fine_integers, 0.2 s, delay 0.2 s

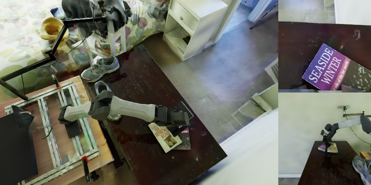R 503 -297 45, 56 -7 -83, 5 -99 11, 72. Camera 234 -416 932, 20 40 -90, 90 -44 0
50307,-29653,4510,29122,1220,8888,7232

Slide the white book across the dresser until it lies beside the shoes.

43872,-27703,2864,30113,5221,6911,7400
